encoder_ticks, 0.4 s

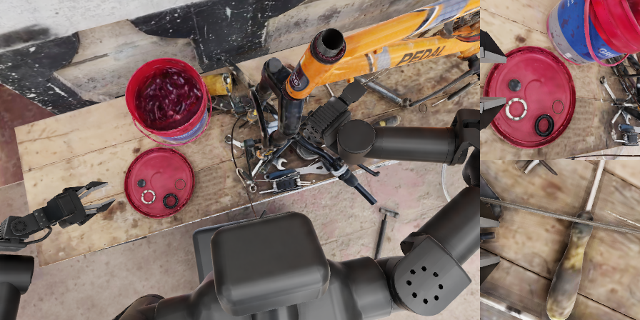R joints -83 -63 110 -131 -161 -40 -74, 373 -256 22, 9 -14 -99, -84 -54 0, 31. L joints 83 62 66 -124 32 -2 -57, 283 360 124, 29 -66 -69, -95 -24 -17, 37. Camera 165 24 969, 16 -3 -99, -19 -98 0
1098,1334,3297,560,213,1590,1203,31,2989,2753,2797,637,2417,2030,1399,37

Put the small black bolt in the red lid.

1102,1337,3298,557,223,1583,1203,18,2989,2753,2797,637,2417,2030,1399,39
